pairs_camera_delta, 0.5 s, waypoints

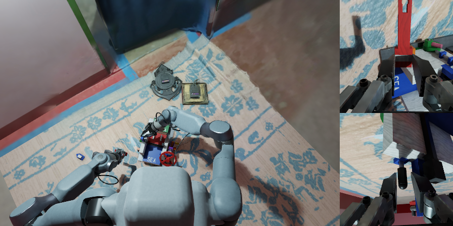R -177 152 1441, -65 49 58, 37 87 -32, 20. L -286 259 1381, 18 3 98, 27 -96 -2, 21. Camera 1555, 0 -35 -94

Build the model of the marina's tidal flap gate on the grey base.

R: position x=+37 y=-26 z=-39 rotation rx=-1.7 ry=+0.0 rz=+0.0 grip=+17 | L: position x=+21 y=+9 z=-34 rotation rx=+15.7 ry=+10.6 rz=+13.5 grip=-21
